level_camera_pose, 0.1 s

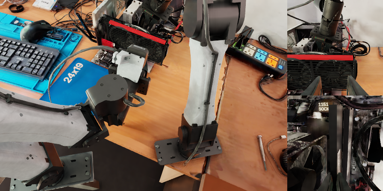R 58 474 594, -23 95 22, 88 30 -37, 7. L 18 375 327, 33 1 94, 94 1 -33, 29. Camera 564, 6 87 49, 100 -7 0
R514618398477595522588530463007 L504594332533501594594501467029

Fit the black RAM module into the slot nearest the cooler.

R514621398475595520588531462000 L504594332533502594594502467030
